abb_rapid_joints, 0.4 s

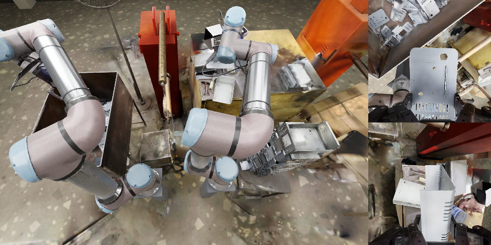R joints 70 -93 93 -118 -92 70, 590 -289 408, 43 -19 -88, 90 5 43, 50. L joints 122 -79 65 -47 -113 168, 351 463 420, -19 -57 -80, 80 -57 21, 74. Camera -181 8 1013, 50 -3 -87, -7 -100 0
T_ROB_R: MoveAbsJ [70.2,-93.1,93.0,-117.8,-91.5,70.1], vmax, fine, tool0;
T_ROB_R: g_MoveTo 50.5;
T_ROB_L: MoveAbsJ [121.5,-78.5,64.9,-47.3,-112.8,167.6], vmax, fine, tool0;
T_ROB_L: g_MoveTo 74.3;

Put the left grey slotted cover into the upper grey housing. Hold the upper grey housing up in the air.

T_ROB_R: MoveAbsJ [70.7,-83.4,63.6,-79.2,-90.5,61.6], vmax, fine, tool0;
T_ROB_R: g_MoveTo 9.8;
T_ROB_L: MoveAbsJ [111.1,-82.8,63.2,-40.9,-133.4,144.8], vmax, fine, tool0;
T_ROB_L: g_MoveTo 34.5;
